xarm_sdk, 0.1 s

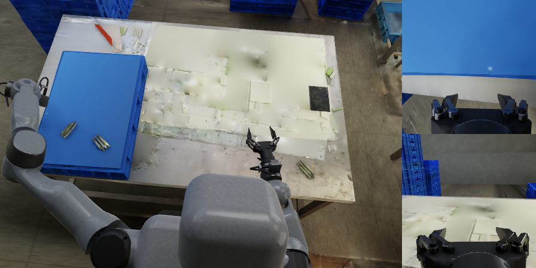R 537 -201 143, 96 16 -24, 17 -99 0, 89. L 559 777 113, 28 36 -89, -96 9 -26, 73. Camera -34 6 1282, 42 3 -91, 9 -100 1
right.set_servo_cartesian([537.2, -201.1, 143.2, -179.0, -76.2, 8.7])
right.set_gripper_position(850)
left.set_servo_cartesian([558.6, 777.4, 113.2, -163.5, 21.7, -89.3])
left.set_gripper_position(698)

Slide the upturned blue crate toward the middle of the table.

left.set_servo_cartesian([559.9, 779.0, 104.6, -164.1, 22.3, -90.0])
left.set_gripper_position(689)
